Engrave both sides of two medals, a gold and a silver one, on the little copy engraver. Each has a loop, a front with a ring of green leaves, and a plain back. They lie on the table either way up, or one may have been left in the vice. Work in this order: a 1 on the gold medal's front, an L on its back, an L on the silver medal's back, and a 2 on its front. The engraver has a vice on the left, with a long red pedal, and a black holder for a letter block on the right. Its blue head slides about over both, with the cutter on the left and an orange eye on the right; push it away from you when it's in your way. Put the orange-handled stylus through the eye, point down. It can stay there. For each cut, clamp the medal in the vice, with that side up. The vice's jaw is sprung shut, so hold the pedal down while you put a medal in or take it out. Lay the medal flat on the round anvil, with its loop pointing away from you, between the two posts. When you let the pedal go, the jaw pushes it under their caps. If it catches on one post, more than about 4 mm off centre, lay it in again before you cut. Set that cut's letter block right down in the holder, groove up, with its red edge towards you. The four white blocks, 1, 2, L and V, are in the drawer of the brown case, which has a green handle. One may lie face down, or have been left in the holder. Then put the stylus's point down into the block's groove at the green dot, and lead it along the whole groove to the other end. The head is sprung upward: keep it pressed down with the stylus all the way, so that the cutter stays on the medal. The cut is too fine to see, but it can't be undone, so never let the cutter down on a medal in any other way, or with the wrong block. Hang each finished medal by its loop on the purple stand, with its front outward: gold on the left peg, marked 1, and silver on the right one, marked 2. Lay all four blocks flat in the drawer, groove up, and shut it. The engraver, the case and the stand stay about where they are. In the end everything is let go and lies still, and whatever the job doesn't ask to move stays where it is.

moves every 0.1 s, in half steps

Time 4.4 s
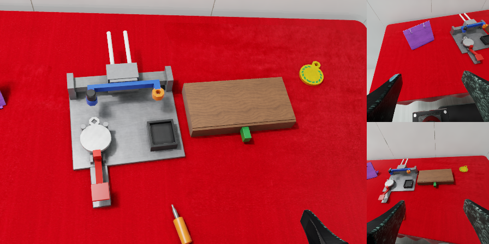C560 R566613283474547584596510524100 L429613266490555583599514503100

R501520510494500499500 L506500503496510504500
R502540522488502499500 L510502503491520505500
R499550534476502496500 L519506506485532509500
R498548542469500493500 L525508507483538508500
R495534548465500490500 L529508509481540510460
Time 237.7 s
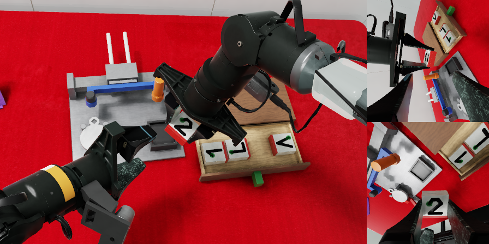C560 R517641324478598496580515442040 L503632309569536562483592466070

R474526540515452491490 L459514508459474488507
R472528537515452491490 L461516508459472488500
R472528537515454493490 L463516508461472488500
R472528537515454493490 L461516508461472490500
R472528537515454491490 L461516510461470488500
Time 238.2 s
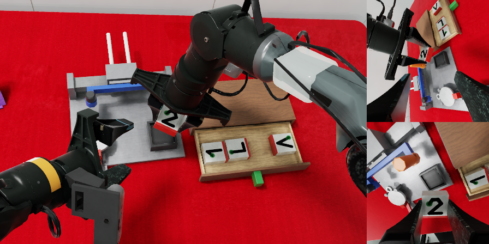C560 R512647330484599499595515472040 L496634311561547564501580440073

R470530535515454491490 L461516510461470488500
R470530533515454491490 L463516508463470490500
R473532531515454491490 L463516508465470490500
R475534532515454491490 L463516508465470492500
R486542523513456491490 L461516508465466490500
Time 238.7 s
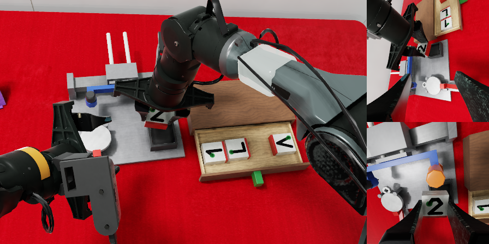C560 R507655335489599503599510503040 L490636313552558563521562425073

R495550512511458491490 L461514508465466490500
R504540502511470495490 L463518508465464490500
R509530493508480499490 L463522508465464492500
R509518493504490500490 L463524508465464492500
R502504498504494500490 L461526508464464494500
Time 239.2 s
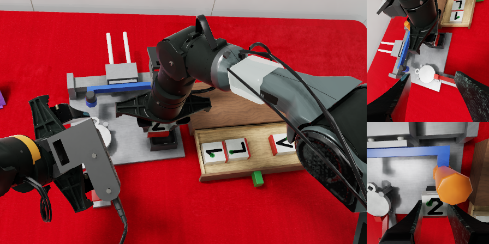C560 R509662335491599505598508519040 L483638315542569560545541421073

R498494504 L461528508466464497500
R498494504 L461528506464464496500
R500494504 L461526506466462497500
R500494504 L461526506466464499500
R500496502 L463526506466462497500
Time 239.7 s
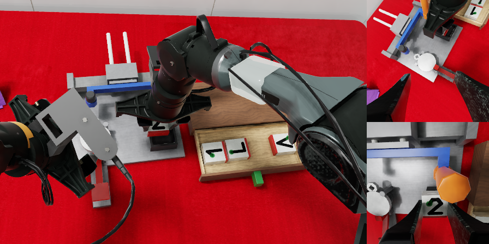C560 R508661335491599507598508520040 L477640317531579553567521429073

L461524506468462499500
L461524504468462499500
L461524504468460499500
L461524506468462499500
L461524506468460499500
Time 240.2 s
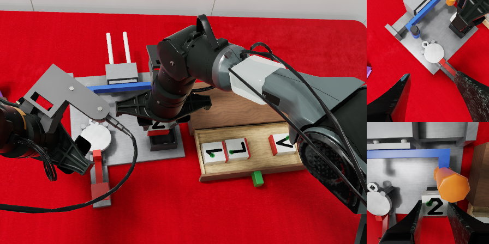C560 R508661335491599507598508521040 L471642319520588543585506448073

L461524504470460501500
L464524502470460501500
L464524502470460501500
L461522504470460503500
L459522504470460503500
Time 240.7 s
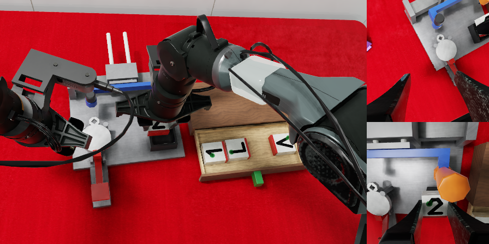C560 R509661335491599507598508521040 L466645321511594531596497474073

L462522502470458503500
L462522500472460503500
L466520499474462503500
L472518497478472504500
L474516497479476504500
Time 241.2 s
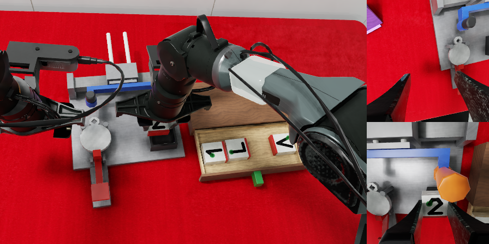C560 R509661335491599507598508521040 L460647323504598519600496500073

L474516497479478504500
L474516497479476504500
L478514496483480504500
L482514496485482505500
L484512498486482503500
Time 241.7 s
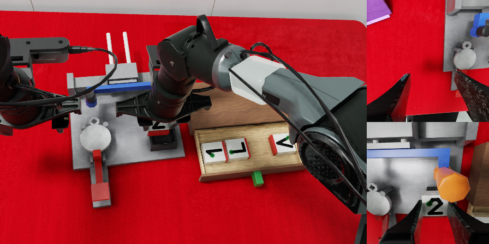C560 R508661335491599507598508521040 L458648324501599511599497515073

L484512498488488503500
L486510495492494503500
L489510493494498503500
L491510493494498503500
L491510493494500503500
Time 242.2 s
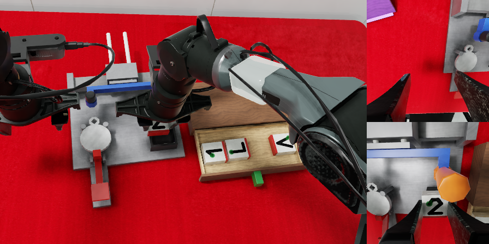C560 R508661335491599507598508521040 L457648324500600509598498519073

L491510491494500503500
L493508493
L494504497
L494504497
L496502500
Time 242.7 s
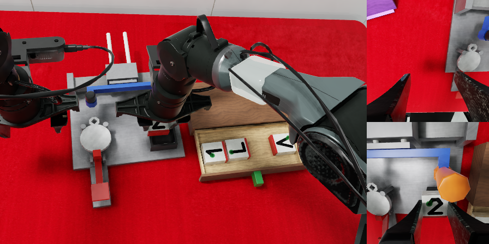C560 R508661335491599507598508521040 L457649323500600507598499520073

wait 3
R504502500
R508504499
R510508497500502500490
R511508495
R508506499
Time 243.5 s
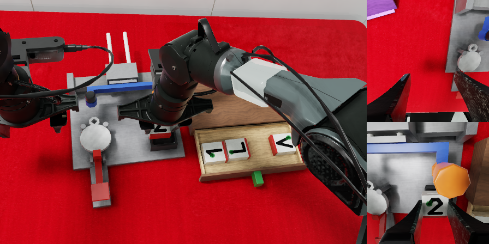C560 R509662334491599507597508521040 L457649323499600507598499520073

R504502500
R504500502
R504500502
R504500502
R504500502
R506502503
R508506501
R510510497
R513512493500502500490
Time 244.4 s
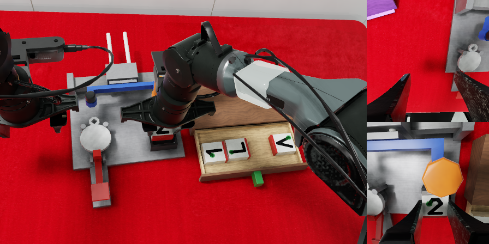C560 R511663333491599507598508520040 L456649323499600507598499520073

R511510493
R509508495
R504504498
R504502498
R504502498
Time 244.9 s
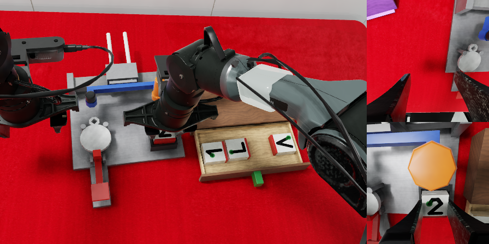C560 R512664333490599508598508520040 L456649323499600507598499520073

R504502498
R504502498498502500514
R504502498498502500514
R504502498498502500509
hold
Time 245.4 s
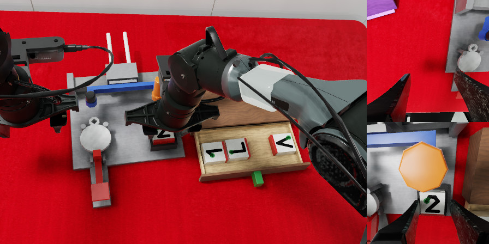C560 R513664333491599508598508519052 L456649323499600507598499520073

hold
hold
R494480495500504502500
R491462493497508506500
R482452482505510515500
R472448475512512523500
